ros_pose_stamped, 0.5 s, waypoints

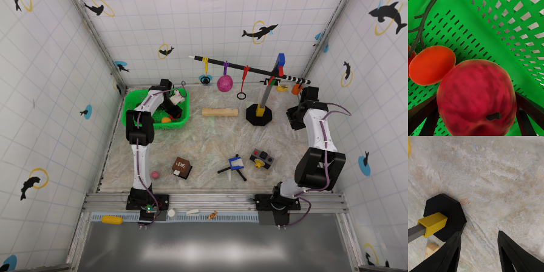R 347 -392 167, 41 -11 -91, -89 -29 -36, 37. L 499 212 40, 20 -16 -97, -64 -77 0, 72. Camera -177 1 945, 50 4 -87, 1 -100 -4
right_pose: {position: {x: 0.3466, y: -0.3924, z: 0.1674}, orientation: {x: -0.778, y: 0.591, z: -0.199, w: 0.081}}
right_gripper: {position: 0.0366}
left_pose: {position: {x: 0.4992, y: 0.2117, z: 0.0403}, orientation: {x: 0.932, y: -0.339, z: 0.125, w: 0.043}}
left_gripper: {position: 0.0724}

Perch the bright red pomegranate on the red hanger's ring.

right_pose: {position: {x: 0.3466, y: -0.3926, z: 0.1675}, orientation: {x: -0.778, y: 0.590, z: -0.200, w: 0.081}}
right_gripper: {position: 0.0359}
left_pose: {position: {x: 0.4969, y: 0.2120, z: 0.0398}, orientation: {x: 0.931, y: -0.342, z: 0.124, w: 0.044}}
left_gripper: {position: 0.0619}
